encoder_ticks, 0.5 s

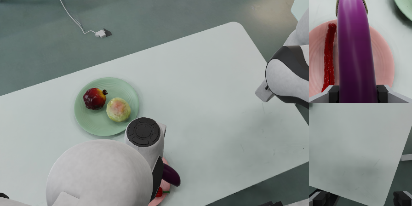R joints -5 -31 -19 -161 -13 130 12, 320 -381 270, 0 0 -100, 34 -94 0, 76. L joints -53 10 10 -159 -8 168 -43, 287 -1 82, 0 0 -100, 80 -60 0, 39. Camera 90 50 921, 40 -15 -90, -35 -93 0
1993,1691,1836,221,1906,3525,2190,76,1443,2162,2162,244,1956,3960,1555,39

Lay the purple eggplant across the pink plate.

1993,1691,1836,221,1906,3525,2190,78,1437,2157,2167,240,1953,3961,1553,32
